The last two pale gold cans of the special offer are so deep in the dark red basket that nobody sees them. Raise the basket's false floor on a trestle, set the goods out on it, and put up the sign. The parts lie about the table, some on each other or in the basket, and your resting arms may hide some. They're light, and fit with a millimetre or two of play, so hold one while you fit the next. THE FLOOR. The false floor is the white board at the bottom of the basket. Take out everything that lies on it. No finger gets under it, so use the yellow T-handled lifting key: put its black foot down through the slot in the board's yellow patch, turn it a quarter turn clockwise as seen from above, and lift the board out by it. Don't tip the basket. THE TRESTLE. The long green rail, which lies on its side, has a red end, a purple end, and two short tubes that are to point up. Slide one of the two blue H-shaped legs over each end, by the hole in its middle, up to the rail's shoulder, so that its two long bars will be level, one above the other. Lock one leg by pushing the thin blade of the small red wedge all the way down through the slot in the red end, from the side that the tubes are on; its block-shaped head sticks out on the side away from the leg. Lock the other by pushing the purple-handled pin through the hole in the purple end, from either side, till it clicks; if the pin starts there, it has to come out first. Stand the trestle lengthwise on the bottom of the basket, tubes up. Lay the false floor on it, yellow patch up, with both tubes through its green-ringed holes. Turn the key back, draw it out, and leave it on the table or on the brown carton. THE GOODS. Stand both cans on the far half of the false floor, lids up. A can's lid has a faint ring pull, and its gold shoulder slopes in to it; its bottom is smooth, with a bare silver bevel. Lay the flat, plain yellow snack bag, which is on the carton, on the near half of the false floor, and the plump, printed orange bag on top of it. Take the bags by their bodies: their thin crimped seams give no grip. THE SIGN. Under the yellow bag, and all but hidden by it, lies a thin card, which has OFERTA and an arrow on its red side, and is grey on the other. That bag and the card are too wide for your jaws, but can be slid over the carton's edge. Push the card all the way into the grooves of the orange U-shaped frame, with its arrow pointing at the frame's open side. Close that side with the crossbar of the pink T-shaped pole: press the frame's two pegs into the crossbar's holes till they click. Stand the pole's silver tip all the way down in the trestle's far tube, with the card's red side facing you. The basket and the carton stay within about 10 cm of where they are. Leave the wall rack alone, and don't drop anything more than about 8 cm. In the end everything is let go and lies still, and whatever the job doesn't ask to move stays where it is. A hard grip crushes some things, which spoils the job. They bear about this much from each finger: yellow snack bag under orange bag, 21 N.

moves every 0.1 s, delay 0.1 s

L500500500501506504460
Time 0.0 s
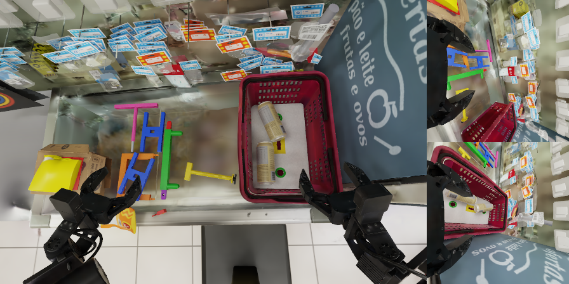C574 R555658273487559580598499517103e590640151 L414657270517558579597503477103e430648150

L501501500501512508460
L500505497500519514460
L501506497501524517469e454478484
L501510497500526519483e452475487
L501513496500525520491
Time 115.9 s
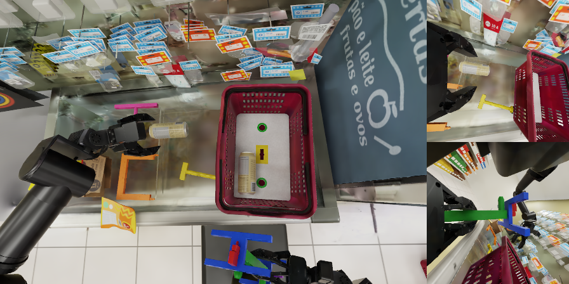C574 R504687200402503517517541590029e604628145 L429673300539586533518528406087e378602199

L518459462499496483500
L525464465498495486500
L540474469496494490500
L548482473494493493500
L560489478494493494500
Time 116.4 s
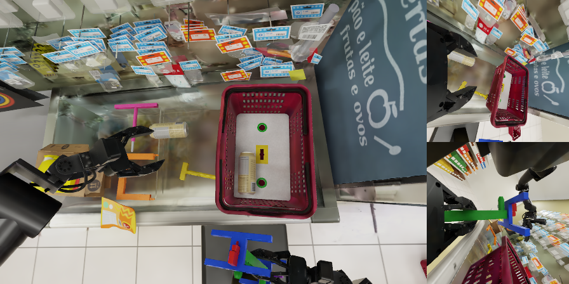C574 R504687200402503517517541590029e604628145 L444654284557573537536518409087e371589187

L563493486495492496500
L566498490495492497500
L566500494495492499500e540568547
L561503497496493500500e550565547
L558502498497493498500
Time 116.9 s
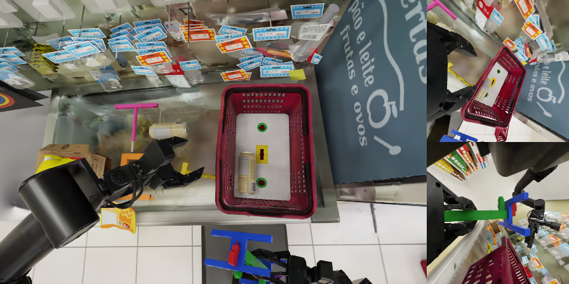C574 R504687200402503517517541590029e604628145 L472657279551577539554507416087e382609201

L547506500496493500500
L542508500495493501500
L541510501495492501500e542516526
L541513500495492501500e528501524
L536521501494489505500
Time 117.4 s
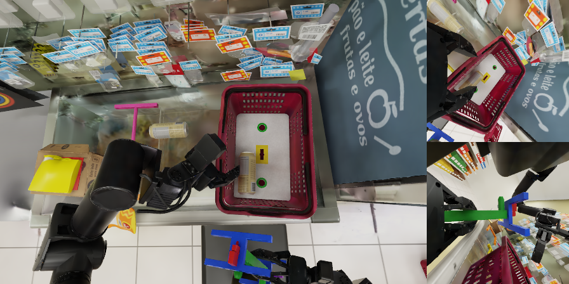C574 R504687200402503517517541590029e604628145 L493662279543581540566502425087e408628218

L540525500492488506500
L546534498489484508500e548500525
L548539499487480510500e556498524
L539543498486479512500
L531544498485477512500
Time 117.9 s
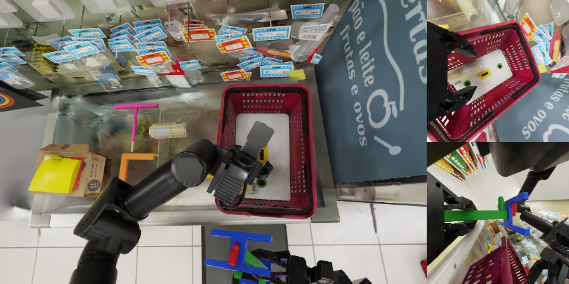C574 R504687200402503517517541590029e604628145 L512678281518592534587501451087e428628230

L515542495484477513500
L504539493484477512500e533475520
L482529500487480514500
L472522500487483513500
L476513502491489510500
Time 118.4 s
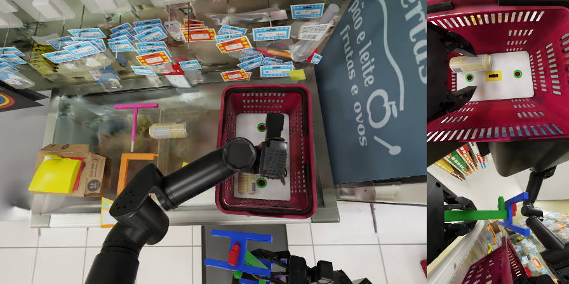C574 R504687200402503517517541590029e604628145 L515698277490599505599511488087e448622237

L483505503494494507500
L493500502497498503500
L496499504
hold
hold
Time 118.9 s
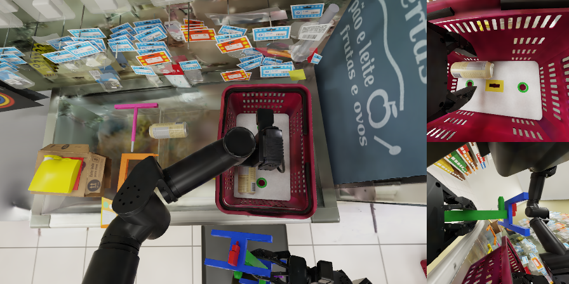C574 R504687200402503517517541590029e604628145 L509701277482598495598518495087e450617240

hold
L498511499
L497522497
L495526496
L495525495e504498501
L496518497e503494503
L494510503
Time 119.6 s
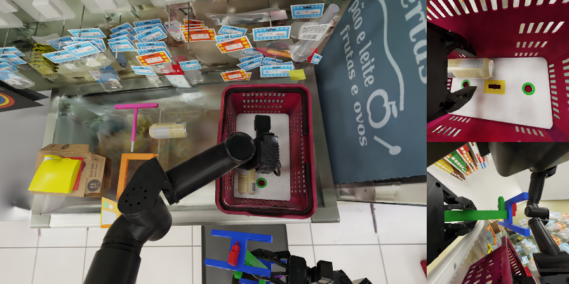C574 R504687200402503517517541590029e604628145 L508711275483598495599517495087e452618239

L498507503
L498508500
L498509499
L498511498e504497501
L499507498e503496502
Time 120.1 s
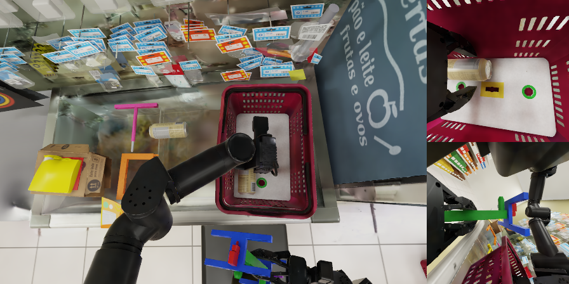C574 R504687200402503517517541590029e604628145 L507715275483598495598517495087e453617239

L498501503
L499499503
hold
hold
hold
L500500500500500500460
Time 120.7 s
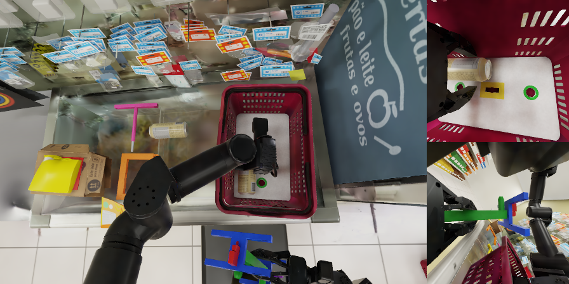C574 R504687200402503517517541590029e604628145 L506716276482598496598518495087e453617240

L500500500500500500460
L500500500500500500460
L500500500500500500460
L500500500500500500460
L500500500500500500460
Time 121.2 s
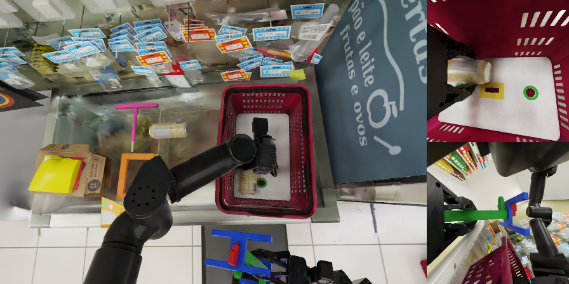C574 R504687200402503517517541590029e604628145 L506716276482598496598518495065e453616240

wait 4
L501489500
L501478501
L510460511502500499490
L518447520503500499490
L519439526510502495490
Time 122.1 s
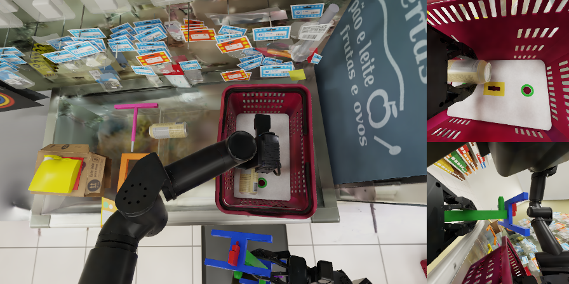C574 R504687200402503517517541590029e604628145 L508706277481598496598518495065e449613242

L514437528517504491490e468469516
L500438529519504489490e452467514
L490437532519504488490
L483439532519504486490
L480440531519504484490
